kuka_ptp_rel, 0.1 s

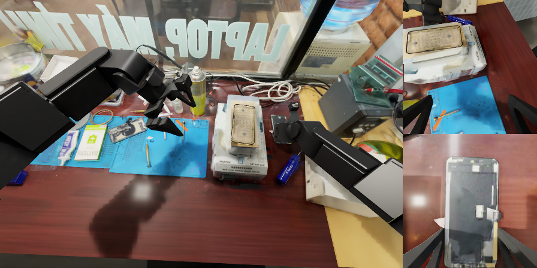R joints -21 33 44 -73 -49 -25 44, 570 -296 13, 43 -2 -90, -3 -100 0, 66. L joints 46 -31 -53 82 62 -70 -58, 488 68 241, -21 -65 -73, -95 31 0, 95. Torso joints 20. Base. Camera 218 24 630, 49 0 -87, 1 -100 0

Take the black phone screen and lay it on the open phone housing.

R: PTP_REL {A1 0.05, A2 -0.01, A3 -0.07, A4 -0.32, A5 0.09, A6 -0.22, A7 -0.16}
R: GRIP(25.8)
L: GRIP(95.9)
